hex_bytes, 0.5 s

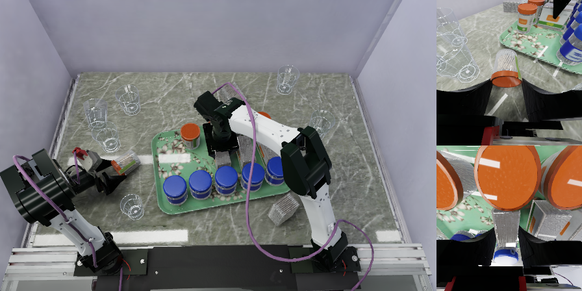R 25 901 512, -6 97 25, 98 1 22, 46. L -314 926 461, 74 19 65, 66 -1 -75, 66. Camera 962, 2 86 51, 100 -2 0

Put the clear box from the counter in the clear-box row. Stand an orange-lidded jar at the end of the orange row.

7F57F9803800800800FFF800800800800800800B46
